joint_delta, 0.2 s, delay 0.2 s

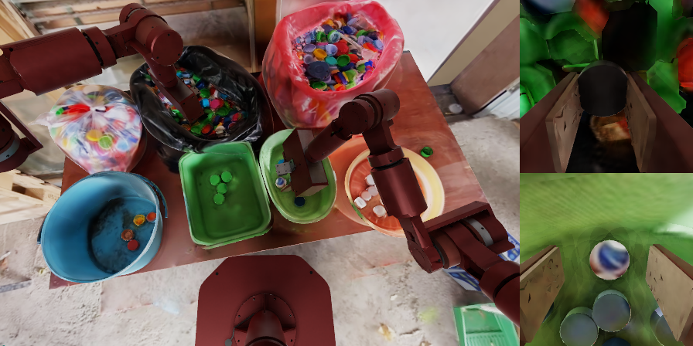R joints 151 -97 -111 -71 32 106 -69, 447 -56 45, -6 36 -93, 98 18 0, 48. L joints -11 86 13 -50 -96 74 2, 625 204 80, -2 -4 -100, -75 -66 4, 22. Base. Head 0 68. Camera 226 4 669, 36 1 -93, -1 -100 -1

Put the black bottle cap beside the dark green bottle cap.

R476557593470674515330501 L528423363419386476604486 E500500
